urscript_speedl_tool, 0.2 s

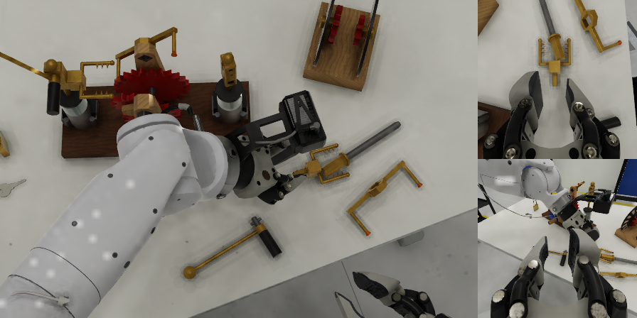R 120 727 94, -74 -3 68, 68 0 74, 26. L 75 878 279, 69 69 22, 30 0 -95, 32. Camera 925, 0 95 31, 100 0 0

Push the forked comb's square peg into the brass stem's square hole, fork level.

speedl(in_tool([0.000, 0.000, 0.000, 0.00, 0.00, 0.00]), a=5) # right
rq_move(202) # right
speedl(in_tool([0.004, 0.005, 0.039, -0.02, 0.00, -0.03]), a=5) # left
rq_move(189) # left
